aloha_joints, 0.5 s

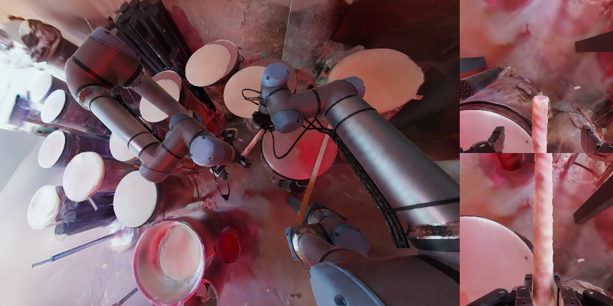R joints 132 -79 98 -102 -82 52, 276 25 955, -16 2 -99, 16 99 0, 26. L joints -13 -107 117 -100 -80 -94, 94 58 1007, 18 -4 -98, 16 99 -1, 88. Camera 46 -82 1595, 6 30 -95, 48 -84 -24
[-0.234, -1.863, 2.051, -1.749, -1.394, -1.634, 1.00, 2.311, -1.379, 1.703, -1.788, -1.436, 0.906, 0.29]

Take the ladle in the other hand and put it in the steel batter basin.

[-0.142, -1.788, 2.148, -1.935, -1.394, -1.541, 1.00, 2.311, -1.379, 1.703, -1.788, -1.436, 0.906, 0.00]
